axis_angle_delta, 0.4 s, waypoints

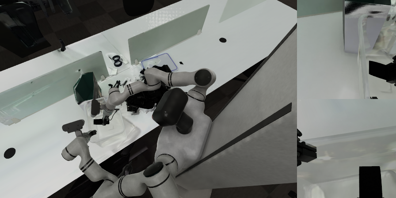R 468 46 119, 32 23 -92, 59 -81 0, 34. L 467 158 188, 37 -38 -85, -69 -72 3, 4. Camera 16 275 1115, 23 -45 -86, -89 -46 0

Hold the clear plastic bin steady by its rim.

right position: 0.4 1.0 0.0; rotation: 0.65 0.71 0.27 0.3; gripper: 0.0
left position: 0.0 0.0 0.0; rotation: 0.52 0.85 -0.06 0.1; gripper: 0.0
